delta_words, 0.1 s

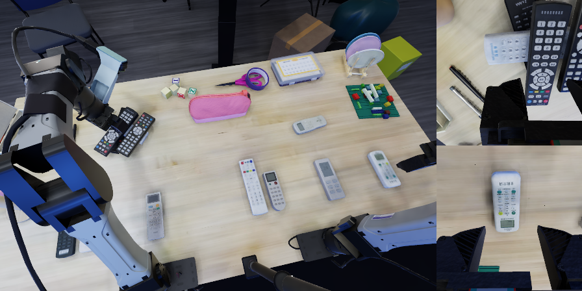R 555 548 187, -8 100 -1, -98 -8 -20, 74. L -345 562 332, -8 99 15, 87 15 -48, 68. Camera 661, 0 91 41, 100 0 0

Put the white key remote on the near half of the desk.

R right 0 open 1 L left 4 down 28 away 3 ccw 1 tipleft 4 close 5
